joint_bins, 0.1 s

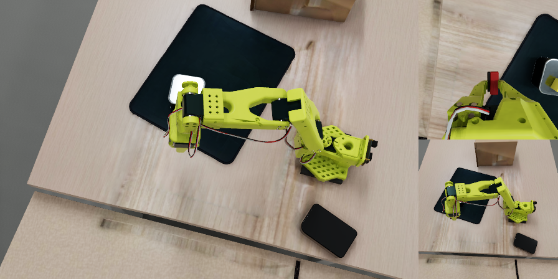R joints -18 23 -35 92 89, 243 85 95, 14 5 -99, 25 -97 -1, 14. Camera 130 296 825, 9 -30 -95, -96 -27 0

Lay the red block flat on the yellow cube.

147 131 124 130 129 0
